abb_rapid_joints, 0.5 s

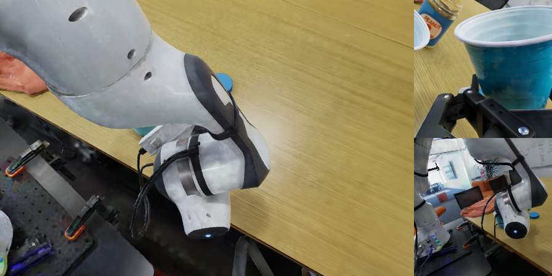R joints -25 38 -14 -127 98 96 -29, 529 -124 155, 70 68 -21, 61 -42 67, 76. Camera 212 -421 772, 34 29 -89, 64 -77 -1
MoveAbsJ [-25.5,38.1,-14.0,-127.4,98.4,96.4,-29.0], vmax, fine, tool0;
g_MoveTo 75.8;

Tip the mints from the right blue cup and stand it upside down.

MoveAbsJ [-22.8,32.4,-12.3,-135.1,105.7,98.7,-55.3], vmax, fine, tool0;
g_MoveTo 35.7;
